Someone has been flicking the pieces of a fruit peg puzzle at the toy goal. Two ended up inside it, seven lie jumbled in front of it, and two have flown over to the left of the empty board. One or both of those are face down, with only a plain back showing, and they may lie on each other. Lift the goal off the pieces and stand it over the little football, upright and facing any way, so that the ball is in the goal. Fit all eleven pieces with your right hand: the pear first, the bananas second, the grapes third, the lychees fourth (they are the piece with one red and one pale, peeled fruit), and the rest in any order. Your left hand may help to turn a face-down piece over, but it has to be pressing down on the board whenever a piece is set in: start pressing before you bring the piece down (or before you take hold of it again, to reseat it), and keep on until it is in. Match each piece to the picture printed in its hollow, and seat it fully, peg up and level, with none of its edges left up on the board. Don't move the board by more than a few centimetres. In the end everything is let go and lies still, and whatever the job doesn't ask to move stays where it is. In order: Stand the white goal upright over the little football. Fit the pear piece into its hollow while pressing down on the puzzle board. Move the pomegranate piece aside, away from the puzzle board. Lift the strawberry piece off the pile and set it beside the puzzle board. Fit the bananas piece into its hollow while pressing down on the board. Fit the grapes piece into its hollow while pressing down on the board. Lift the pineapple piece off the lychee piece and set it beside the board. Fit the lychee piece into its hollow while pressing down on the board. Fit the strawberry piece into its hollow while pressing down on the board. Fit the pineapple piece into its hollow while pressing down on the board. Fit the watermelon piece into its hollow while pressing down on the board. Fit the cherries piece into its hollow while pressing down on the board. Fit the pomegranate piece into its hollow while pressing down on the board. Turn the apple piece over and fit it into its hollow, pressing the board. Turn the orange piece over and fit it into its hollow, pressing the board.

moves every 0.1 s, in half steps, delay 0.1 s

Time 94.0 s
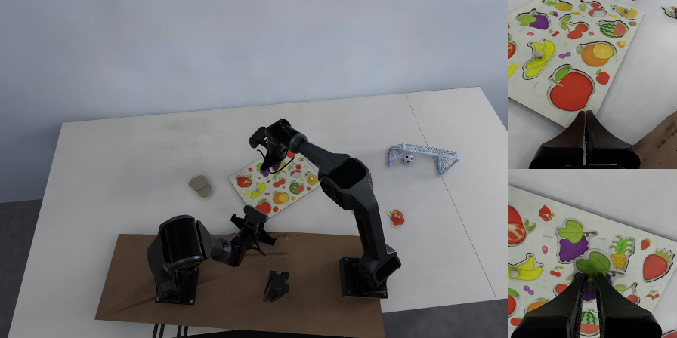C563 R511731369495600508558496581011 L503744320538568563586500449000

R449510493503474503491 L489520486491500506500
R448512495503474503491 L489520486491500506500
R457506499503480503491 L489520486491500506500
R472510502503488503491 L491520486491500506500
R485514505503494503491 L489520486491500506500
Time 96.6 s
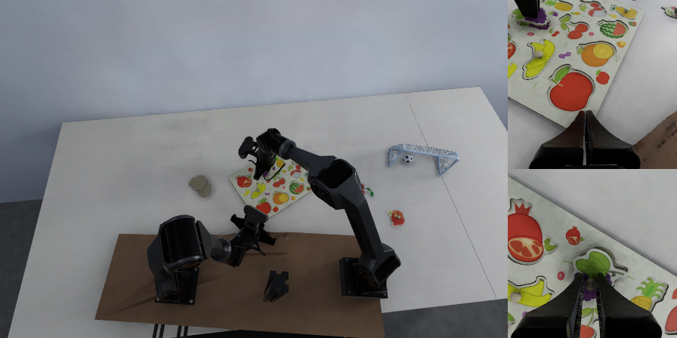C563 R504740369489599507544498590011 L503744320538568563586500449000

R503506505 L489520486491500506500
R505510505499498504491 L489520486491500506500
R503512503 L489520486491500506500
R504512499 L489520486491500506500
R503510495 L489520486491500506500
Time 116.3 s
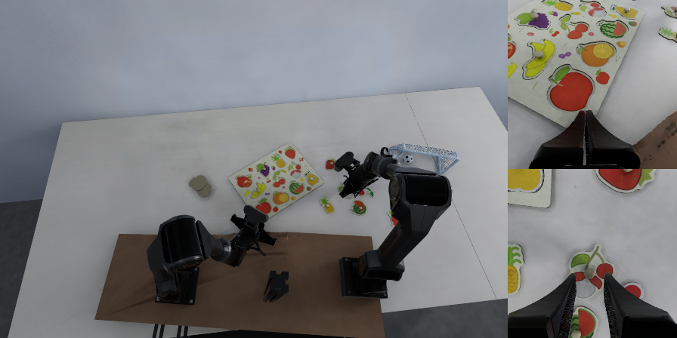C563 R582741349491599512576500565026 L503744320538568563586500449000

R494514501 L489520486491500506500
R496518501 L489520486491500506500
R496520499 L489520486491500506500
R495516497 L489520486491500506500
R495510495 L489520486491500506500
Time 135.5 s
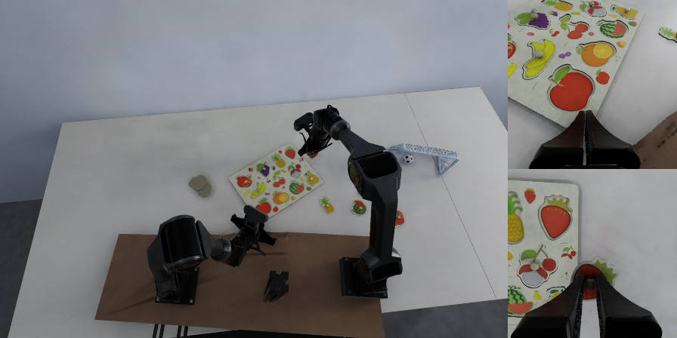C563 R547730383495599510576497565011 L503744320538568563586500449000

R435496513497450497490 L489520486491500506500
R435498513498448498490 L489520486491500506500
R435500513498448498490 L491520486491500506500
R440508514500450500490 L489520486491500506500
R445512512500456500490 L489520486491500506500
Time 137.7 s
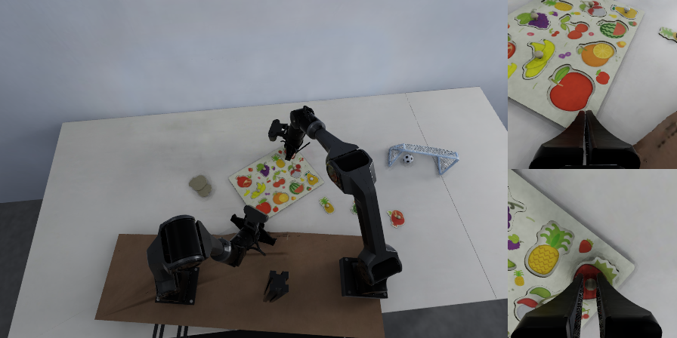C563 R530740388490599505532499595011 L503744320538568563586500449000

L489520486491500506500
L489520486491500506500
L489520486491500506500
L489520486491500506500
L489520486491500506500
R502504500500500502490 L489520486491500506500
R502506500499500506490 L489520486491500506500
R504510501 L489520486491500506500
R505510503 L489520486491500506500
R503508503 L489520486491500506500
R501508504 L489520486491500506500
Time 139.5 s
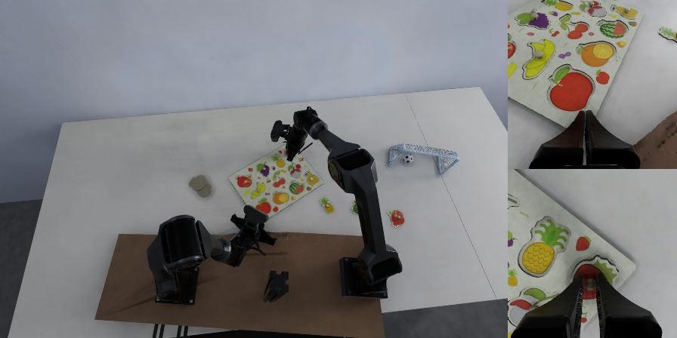C563 R531742388487599504532500595011 L503744320538568563586500449000

L489520486491500506500
L489520486491500506500
L489520486491500506500
L489520486491500506500
L489520486491500506500
L489520486491500506500
L489520486491500506500
L489520486491500506500
R500504500 L489520486491500506500
R500506500 L489520486491500506500
R500508500 L489520486491500506500
R500506500 L489520486491500506500
L489520486491500506500
L489520486491500506500
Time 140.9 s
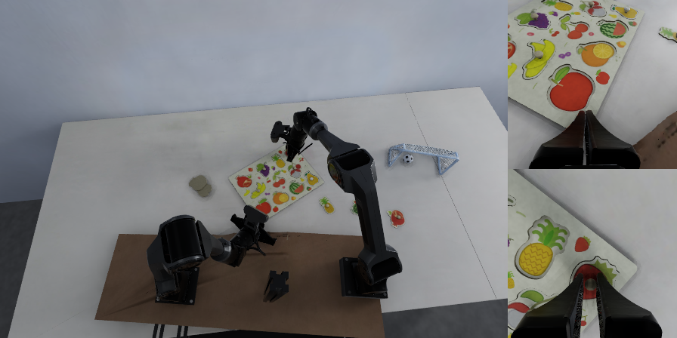C563 R531743388487599504532500595011 L503744320538568563586500449000

L489520486491500506500
L489520486491500506500
L489520486491500506500
L489520486491500506500
L489520486491500506500
L489520486491500506500
L489520486491500506500
L489520486491500506500
L489520486491500506500
L489520486491500506500
L489520486491500506500
R500500500500500500516 L489520486491500506500
R500500500500500500516 L489520486491500506500
R500500500500500500512 L489520486491500506500
L489520486491500506500
L489520486491500506500
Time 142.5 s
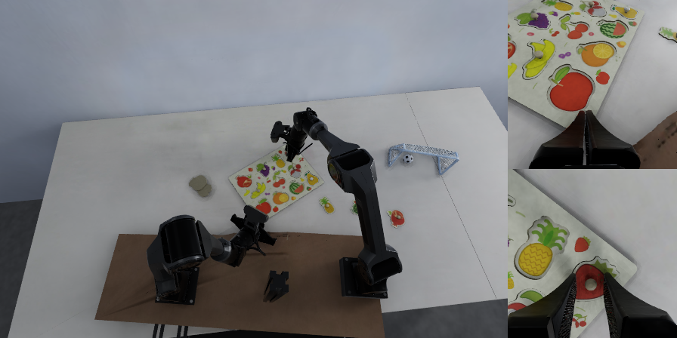C563 R531743388487599505532500595025 L503744320538568563586500449000

L489520486491500506500
R502474498 L489520486491500506500
R503446495 L489520486491500506500
R513434475496496499500 L489520486491500506500
R523428458496492499500 L489520486491500506500
R536444441493488497500 L489520486491500506500
R542462431493486497500 L489520486491500506500
R542474425494486499500 L489520486491500506500
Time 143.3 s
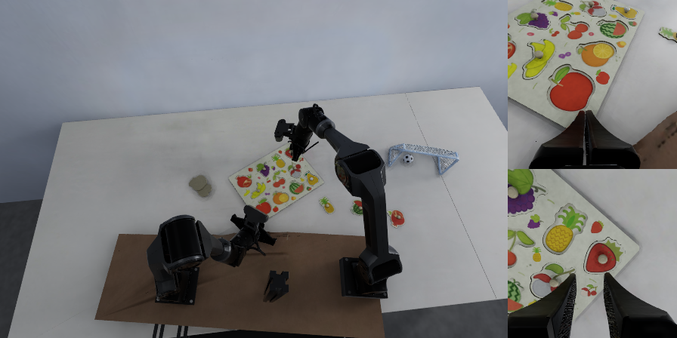C563 R536733380487599501527502596025 L503744320538568563586500449000

R541480427496486501500 L489520486491500506500
R538484432498488500500 L489520486491500506500
R537486436500488502500 L489520486491500506500
R538488434502488502500 L489520486491500506500
R538490434502488502500 L489520486491500506500
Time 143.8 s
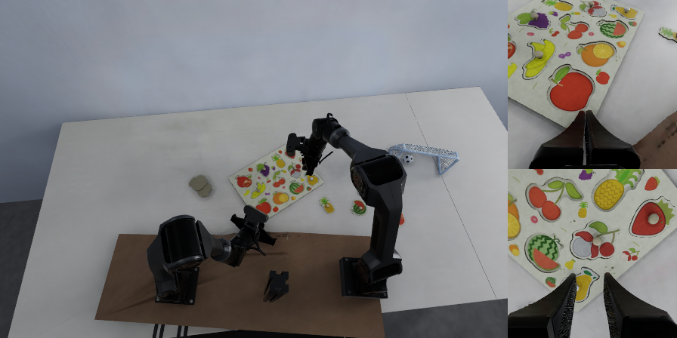C563 R545732364487599495519507598025 L503744320538568563586500449000

R538490434504488501500 L489520486491500506500
R539490436504488501500 L489520486491500506500
R539492436505490503500 L489520486491500506500
R539492436505490503500 L489520486491500506500
R538494434507492503500 L489520486491500506500
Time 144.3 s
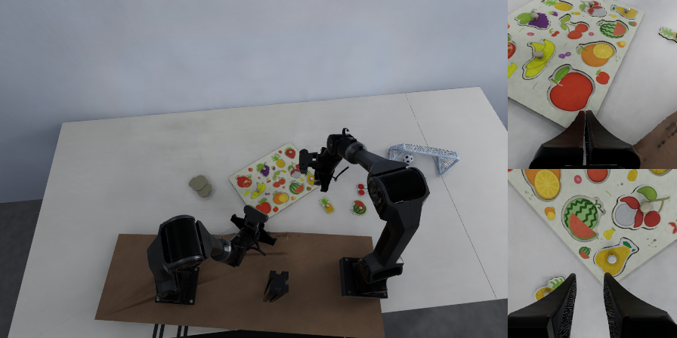C563 R553731349487599495511507599025 L503744320538568563586500449000

R537496436507492503500 L489520486491500506500
R524496460506494501500 L489520486491500506500
R521498465506496501500 L489520486491500506500
R521498467506496501500 L489520486491500506500
R523500464506496501500 L489520486491500506500
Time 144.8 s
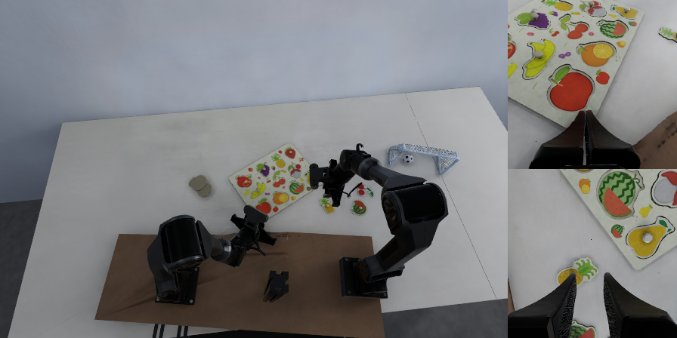C563 R559731339486599497507504600025 L503744320538568563586500449000

R517500474506498501500 L489520486491500506500
R511506483 L489520486491500506500
R506510490 L489520486491500506500
R505512493 L489520486491500506500
R505512493 L489520486491500506500
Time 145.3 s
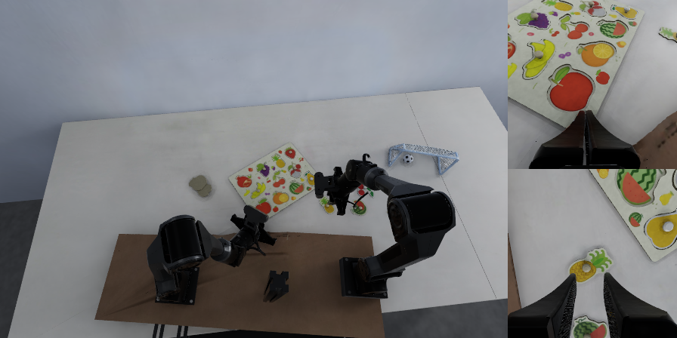C563 R562733334486599500506501600025 L503744320538568563586500449000

R505512493 L489520486491500506500
R505514493502498500500 L489520486491500506500
R504516491 L489520486491500506500
R503512493 L489520486491500506500
R503508495 L489520486491500506500
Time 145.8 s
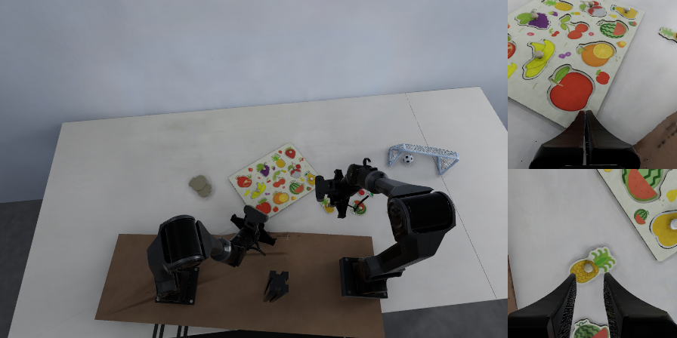C563 R562735333486599502506499600025 L503744320538568563586500449000

R501504496 L489520486491500506500
R501504496 L489520486491500506500
R501504496 L489520486491500506500
R501504496 L489520486491500506500
R501502496 L489520486491500506500
L489520486491500506500
L489520486491500506500
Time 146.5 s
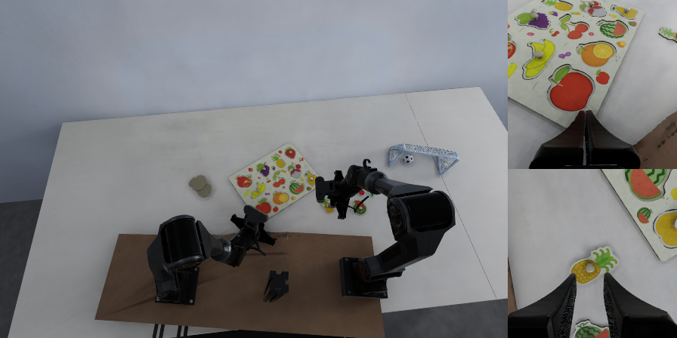C563 R563736333486599501506500600025 L503744320538568563586500449000

L489520486491500506500
L489520486491500506500
L489520486491500506500
L489520486491500506500
L489520486491500506500
R496514499 L489520486491500506500
R494524499 L489520486491500506500
R492528500 L489520486491500506500
R490524502 L489520486491500506500
R491514504 L489520486491500506500
R493512504 L489520486491500506500
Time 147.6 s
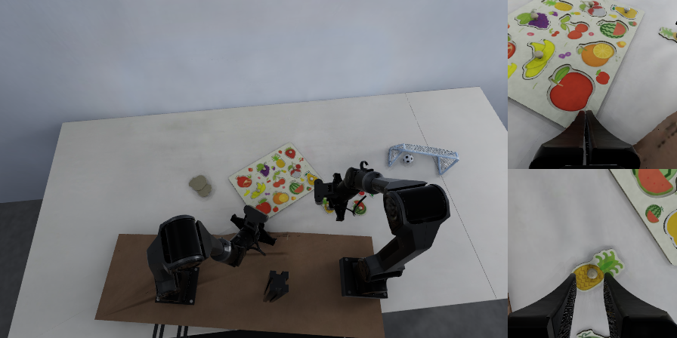C563 R562741332486599500507501600025 L503744320538568563586500449000

R495514503 L489520486491500506500
R497516503 L489520486491500506500
R497518503 L489520486491500506500
R497514503 L489520486491500506500
R497508503 L489520486491500506500
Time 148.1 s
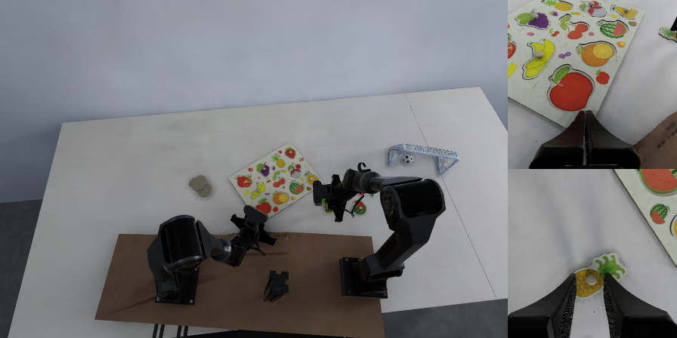C563 R562744332486599500507501600025 L503744320538568563586500449000

R497502503 L489520486491500506500
R496500501 L489520486491500506500
R496500501 L489520486491500506500
L489520486491500506500
L489520486491500506500
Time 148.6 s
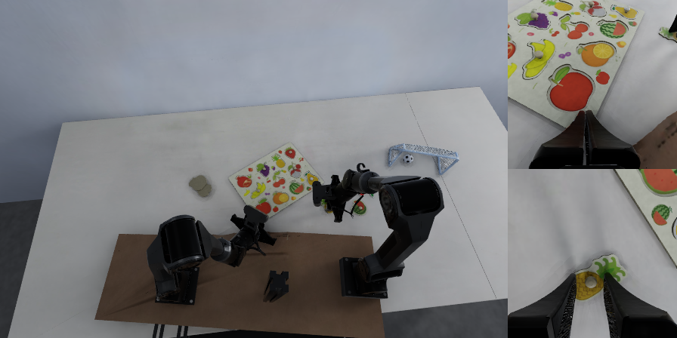C563 R562744333486599501506500600025 L503744320538568563586500449000

L489520486491500506500
L489520486491500506500
L489520486491500506500
L489520486491500506500
L489520486491500506500
L489520486491500506500
L489520486491500506500
R500500500500500502475 L489520486491500506500
R500500500500500502475 L489520486491500506500
R500500500500500502489 L489520486491500506500
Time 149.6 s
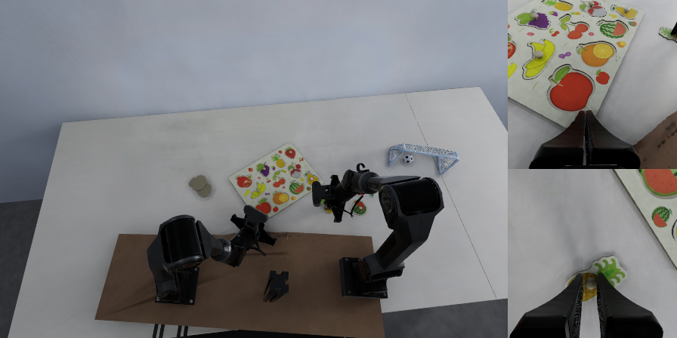C563 R561744333485599501505500600011 L503744320538568563586500449000

R502500500500500500490 L489520486491500506500
R502500500500502500490 L489520486491500506500
R502500502500502500490 L489520486491500506500
R500472502 L489520486491500506500
R499444504498502500490 L489520486491500506500
R482430519498498500490 L489520486491500506500
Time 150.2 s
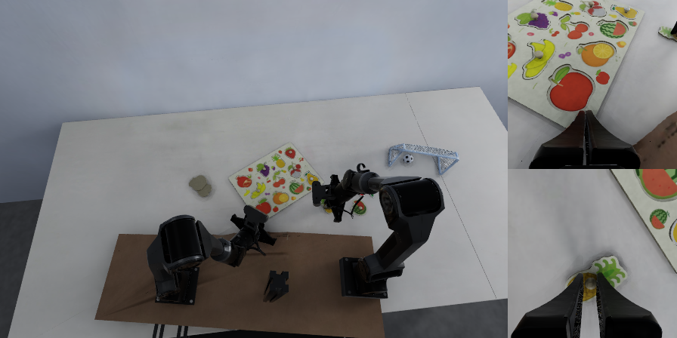C563 R561741333485599501506500600011 L503744320538568563586500449000

R468428532496492499490 L489520486491500506500
R453442545495488497490 L489520486491500506500
R444454552495486497490 L489520486491500506500
R441470554495486495490 L489520486491500506500
R438482553495488495490 L489520486491500506500
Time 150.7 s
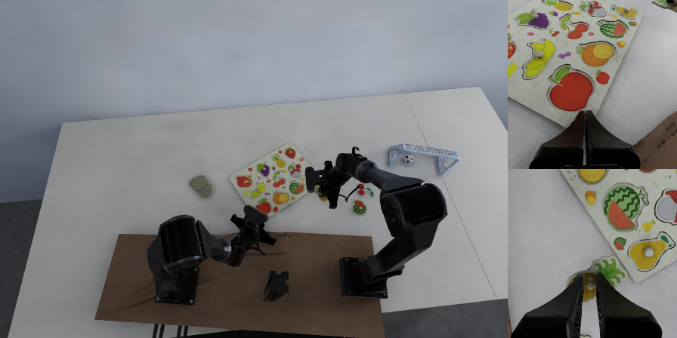C563 R551731343486599498499502600011 L503744320538568563586500449000

R438488553495490495490 L489520486491500506500
R437490555497492495490 L489520486491500506500
R439490555497492495490 L489520486491500506500
R439490557499494496490 L489520486491500506500
R439490557501496496490 L489520486491500506500
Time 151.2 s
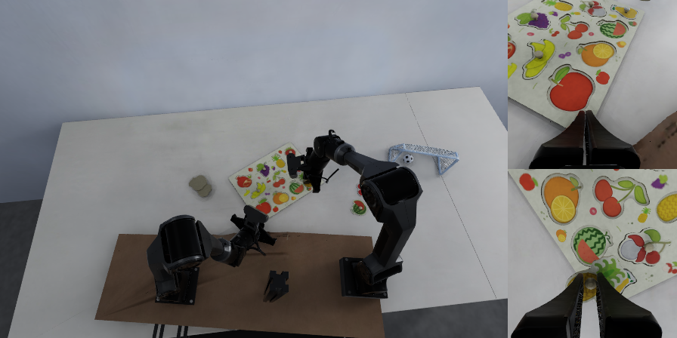C563 R539730354488599496495504600011 L503744320538568563586500449000

R437492557 L489520486491500506500
R437492555501496496490 L489520486491500506500
R437492555503496495490 L489520486491500506500
R439494557503498497490 L489520486491500506500
R439498559505500497490 L489520486491500506500
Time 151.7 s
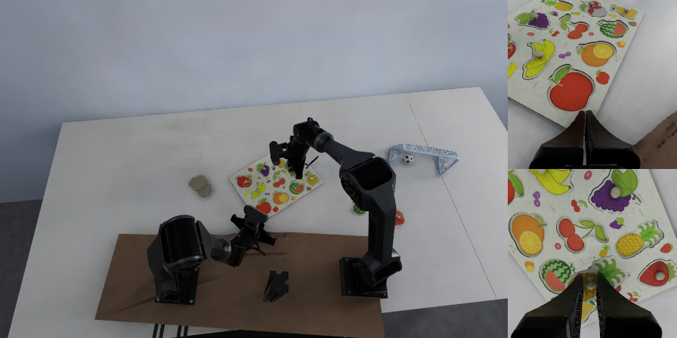C563 R526731366490599497493502600011 L503744320538568563586500449000

R459496538 L489520486491500506500
R467502534504500499490 L489520486491500506500
R471506533 L489520486491500506500
R469508536504500501490 L489520486491500506500
R477504524 L489520486491500506500
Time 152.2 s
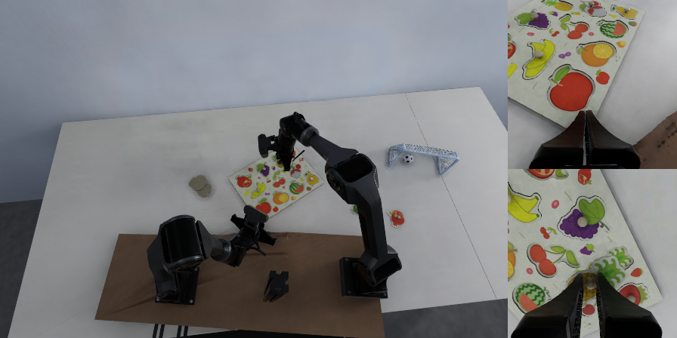C563 R519733374489599499494500600011 L503744320538568563586500449000

R489508515 L489520486491500506500
R494510512 L489520486491500506500
R498512511 L489520486491500506500
R496512511 L489520486491500506500
R497508513503498503490 L489520486491500506500
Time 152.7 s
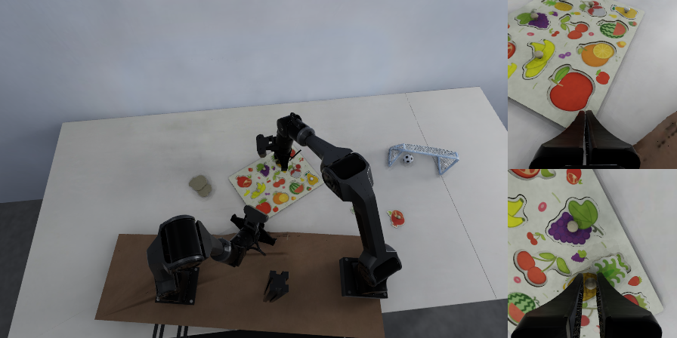C563 R518738375490599498494502600011 L503744320538568563586500449000

R495508515 L489520486491500506500
R498508517 L489520486491500506500
R499508515 L489520486491500506500
R496502511 L489520486491500506500
R496496511 L489520486491500506500
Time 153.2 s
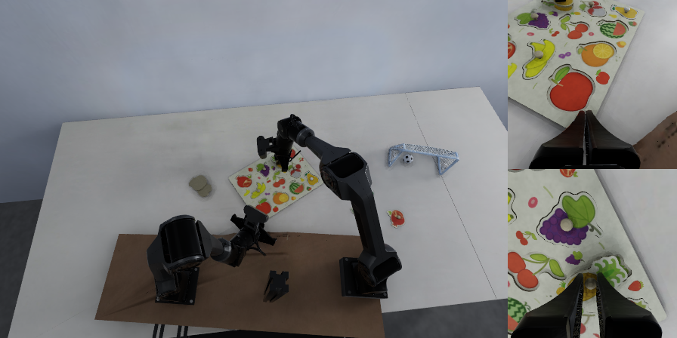C563 R519741376490599498493501600011 L503744320538568563586500449000

R496492509 L489520486491500506500
R495492507 L489520486491500506500
R495492507 L489520486491500506500
R496492509 L489520486491500506500
R495492507 L489520486491500506500
R497492507 L489522486491500506500
R497496505 L489520486491500506500
R499496504 L489520486491500506500
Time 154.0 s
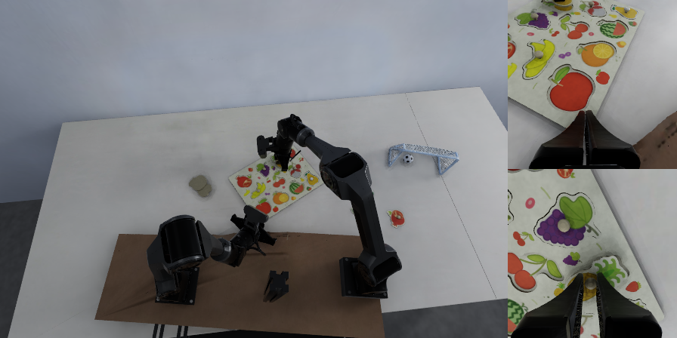C563 R518740377489599499493500600011 L503744320538568563586500449000

R498496502 L489520486491500506500
L489520486491500506500
L489520486491500506500
R500502502501500504490 L489520486491500506500
R501504504 L489520486491500506500
R505508503501500504490 L489520486491500506500
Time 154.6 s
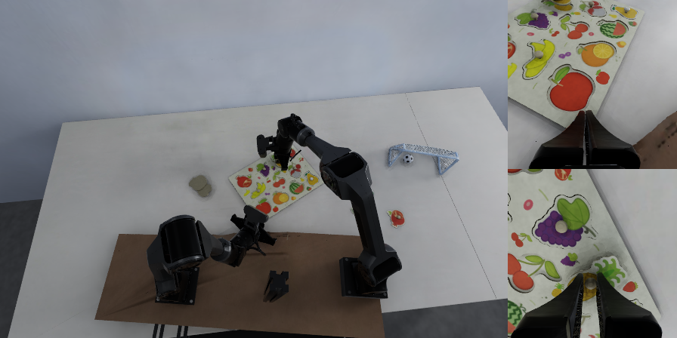C563 R518740378487599500493499600011 L503744320538568563586500449000

R508514500499500504490 L489520486491500506500
R507516496 L489520486491500506500
R507514494 L489520486491500506500
R505512493 L489520486491500506500
R504512491 L489520486491500506500
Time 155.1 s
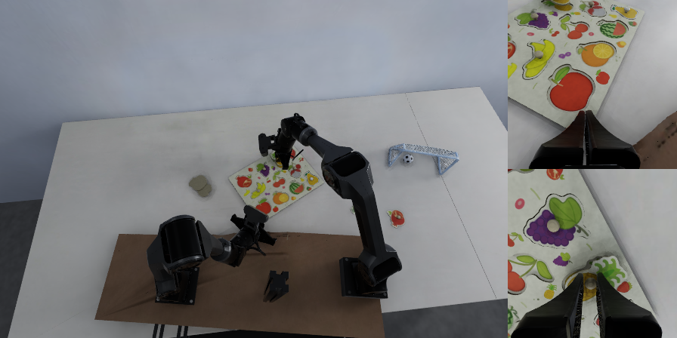C563 R518741379484599501493498600011 L503744320538568563586500449000

R506512490 L489520486491500506500
R504512491 L489520486491500506500
R504512491 L489520486491500506500
R504510491 L489520486491500506500
R503506493 L489520486491500506500
R501504496 L489520486491500506500
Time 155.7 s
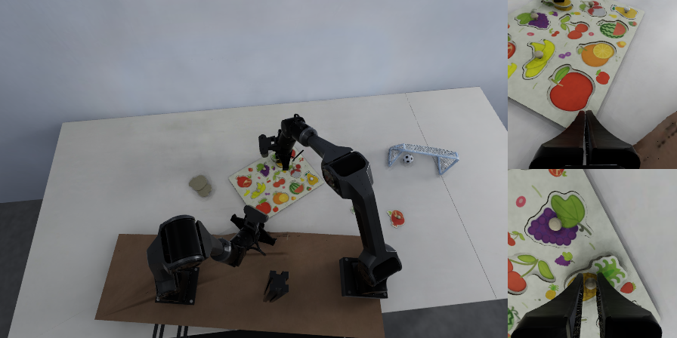C563 R519742378485599500493499600011 L503744320538568563586500449000

L489520486491500506500
L489520486491500506500
L489520486491500506500
L489520486491500506500
L489520486491500506500
R500502500 L489520486491500506500
L489520486491500506500
R500504500 L489520486491500506500
R500506500 L489520486491500506500
R500508500 L489520486491500506500
R500508500 L489520486491500506500
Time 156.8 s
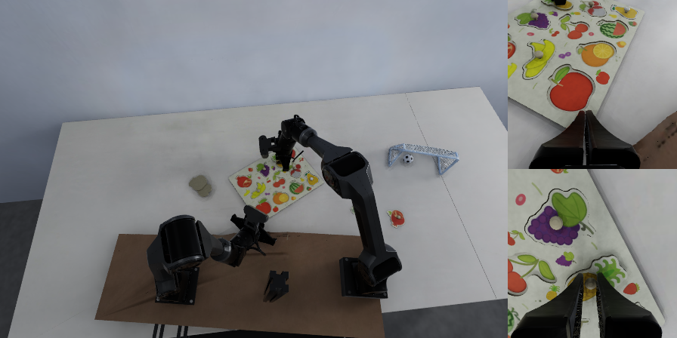C563 R519743378485599500493499600011 L503744320538568563586500449000

R500504500 L489520486491500506500
L489520486491500506500
L489520486491500506500
L489520486491500506500
L489520486491500506500
L489520486491500506500
L489520486491500506500
L489520486491500506500
L489520486491500506500
L489520486491500506500
L489520486491500506500
L489520486491500506500
L489520486491500506500
R500500500500500500516 L489520486491500506500
R500500500500500500516 L489520486491500506500
R500500500500500500512 L489520486491500506500
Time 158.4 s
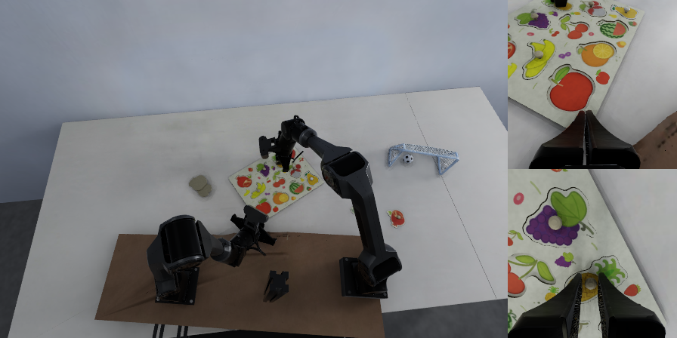C563 R519744378485599500493499600025 L503744320538568563586500449000

L489520486491500506500
L489520486491500506500
L489520486491500506500
L489520486491500506500
R503472497 L489520486491500506500
R505444495498502498500 L489520486491500506500
R523432485495512495500 L489520486491500506500
R542426476492520494500 L489520486491500506500
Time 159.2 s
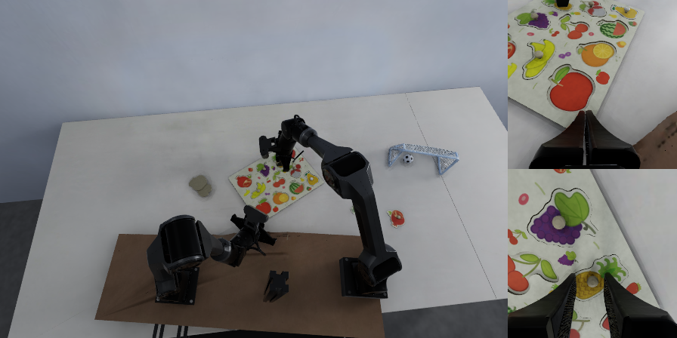C563 R520738376486599498496501600026 L503744320538568563586500449000

R561440470492528492500 L489520486491500506500
R576460462489532488500 L489520486491500506500
R581476457487536487500 L489520486491500506500
R580482455486538485500 L489520486491500506500
R580486455488538484500 L489520486491500506500
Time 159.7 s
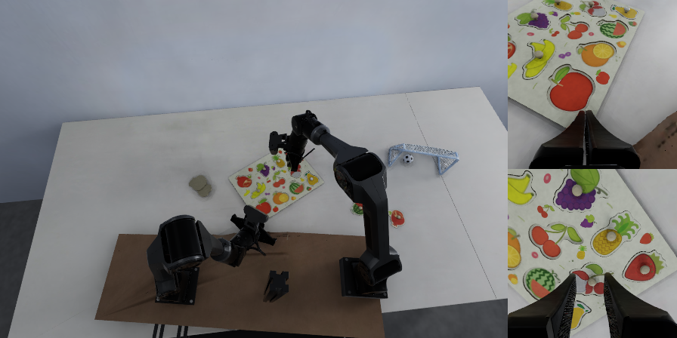C563 R532732369491599493516508598026 L503744320538568563586500449000

R580486455491538486500 L489520486491500506500
R580488455491538486500 L489520486491500506500
R578488456491538486500 L489520486491500506500
R577488458493538485500 L489520486491500506500
R578490456493540485500 L489520486491500506500
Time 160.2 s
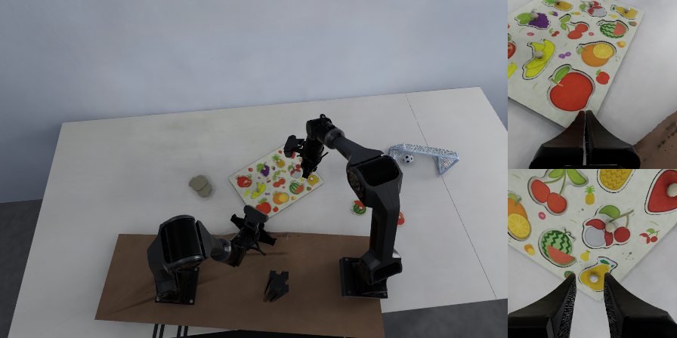C563 R547731360498599487542513590026 L503744320538568563586500449000

R578490456493540485500 L489520486491500506500
R581490457493542485500 L489520486491500506500
R579490458495542485500 L489520486491500506500
R578490456494542483500 L489520486491500506500
R578490456494542483500 L489520486491500506500
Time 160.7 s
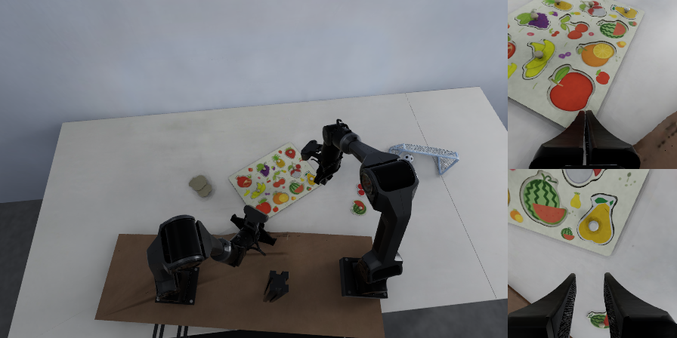C563 R563731350503598480569512571026 L503744320538568563586500449000

R579492458495544485500 L489520486491500506500
R578492456495546485500 L489520486491500506500
R578492456495546485500 L489520486491500506500
R576494456495546485500 L489520486491500506500
R575496459495546485500 L489520486491500506500
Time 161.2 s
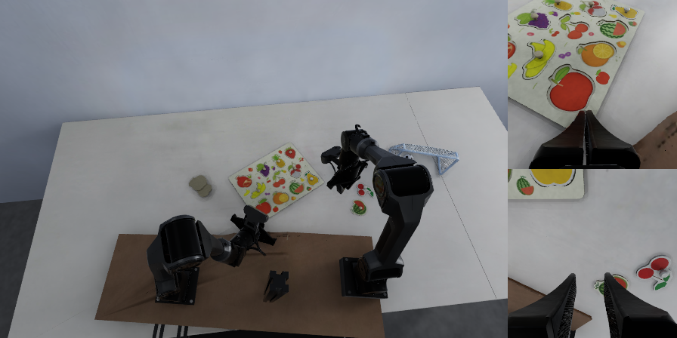C563 R577731341504597475587509548026 L503744320538568563586500449000

R551494472497532488500 L489520486491500506500
R546496475499528488500 L489520486491500506500
R542498476500526490500 L489520486491500506500
R544500476500526490500 L489520486491500506500
R534498486500520492500 L489520486491500506500
